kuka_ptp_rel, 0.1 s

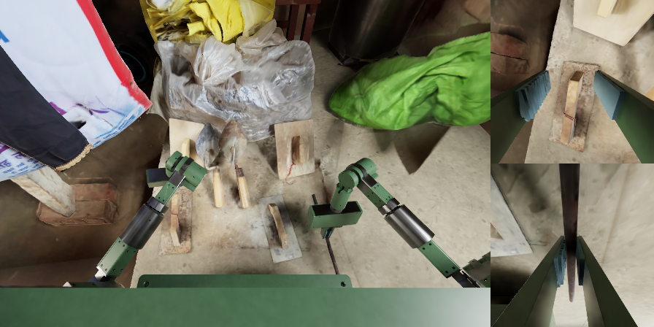R joints 125 -68 -132 -81 43 105 29, 424 -286 61, -18 -2 -98, 10 -99 1, 12. L joints -99 -101 124 -93 29 100 -42, 583 262 138, 30 29 -91, 28 -94 -21, 55. Torso joints 140. Base. Camera 142 -1 875, 58 0 -81, 0 -100 0

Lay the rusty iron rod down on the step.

R: PTP_REL {A1 0.00, A2 -0.09, A3 -0.14, A4 0.39, A5 0.01, A6 -0.52, A7 -0.26}
R: GRIP(0.0)
L: GRIP(53.7)
